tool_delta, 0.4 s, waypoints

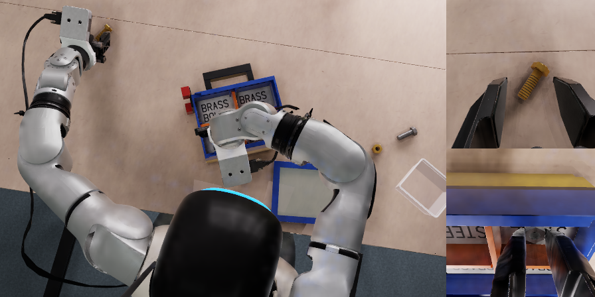R 4 864 183, -3 99 12, -97 0 -23, 17. L -255 890 402, 16 65 75, 98 -2 -19, 39. Camera 920, 0 98 18, 100 0 0

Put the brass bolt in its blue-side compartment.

R500500500500500500483 L488498520500500502501
